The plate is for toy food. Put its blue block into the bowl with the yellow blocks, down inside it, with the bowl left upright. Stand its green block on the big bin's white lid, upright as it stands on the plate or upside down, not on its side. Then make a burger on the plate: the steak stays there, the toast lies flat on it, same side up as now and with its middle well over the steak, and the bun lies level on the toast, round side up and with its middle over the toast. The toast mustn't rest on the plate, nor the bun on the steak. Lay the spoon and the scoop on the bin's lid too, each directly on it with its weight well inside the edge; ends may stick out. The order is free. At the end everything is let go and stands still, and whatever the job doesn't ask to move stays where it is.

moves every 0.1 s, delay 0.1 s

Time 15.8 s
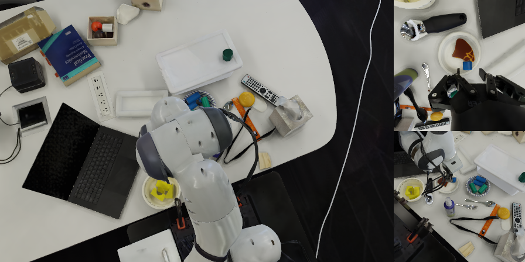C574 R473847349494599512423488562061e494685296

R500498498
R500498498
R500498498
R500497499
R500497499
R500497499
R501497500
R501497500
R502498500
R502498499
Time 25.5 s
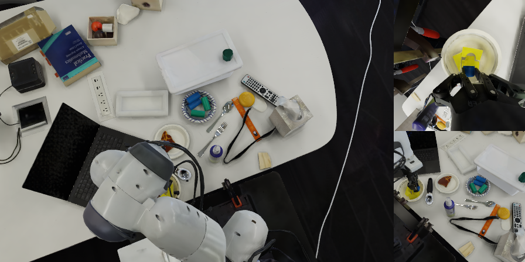C574 R466851294523597489412525539034e466681269

hold
hold
hold
hold
hold
R501499500500499500514
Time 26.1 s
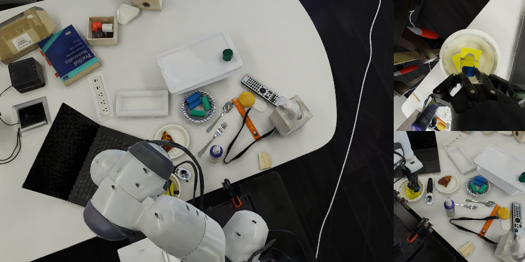C574 R466852294522597490412525540034e465682270

R501499500500499500510
R501499500500499500510
hold
hold
hold
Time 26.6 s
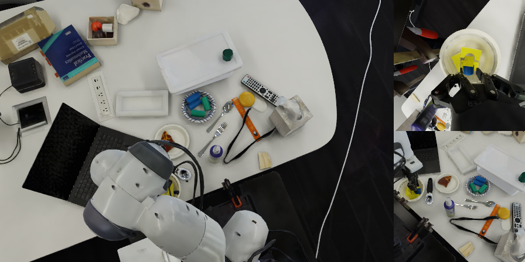C574 R466852294522597490412525540045e465682270

hold
hold
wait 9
R500488500
R500476500
R504454505500501501500
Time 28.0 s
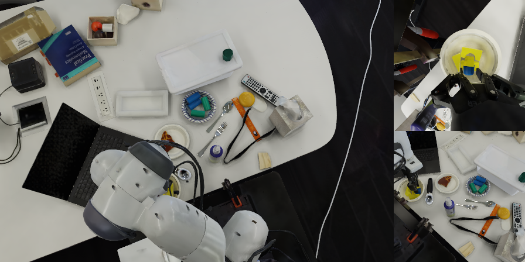C574 R466851294522597490411524539045e466681269

R508436509
R520426521499503502500
R530422532498504504500
R543433544497505507500
R551446552496506508500
